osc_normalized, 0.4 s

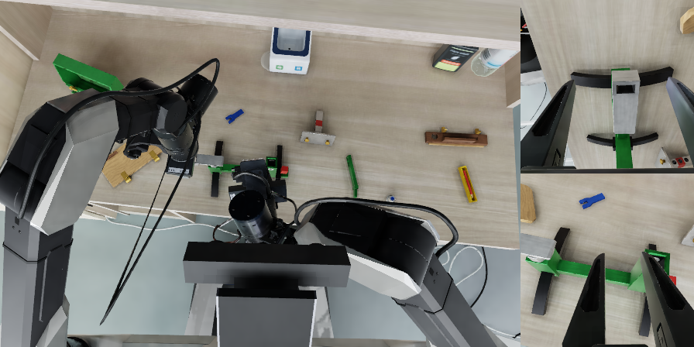R 333 11 126, 87 10 -49, 14 -99 4, 26. L 357 151 94, -1 2 -100, 100 -9 -1, 69. Camera 152 -2 830, 23 0 -97, 2 -100 0

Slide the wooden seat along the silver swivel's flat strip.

[0.302, -0.394, 0.080, -0.048, 0.104, -0.084, 0.50, 0.131, 0.472, -0.073, 0.402, -0.068, -0.053, -1.00]
